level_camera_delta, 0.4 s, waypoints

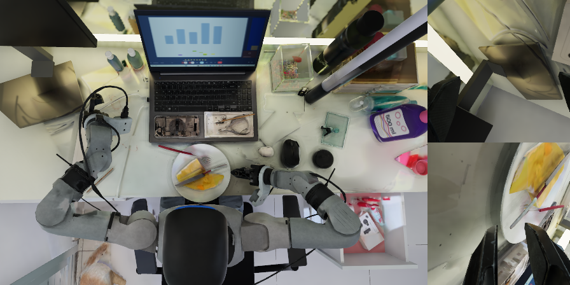R 108 818 -3, -75 65 11, -66 -75 -6, 21. L -312 745 177, -40 72 57, -29 49 -82, 82. Camera 863, 5 99 11, 100 -5 0

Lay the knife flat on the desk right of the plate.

R459464493528438503501 L500500500500500500501
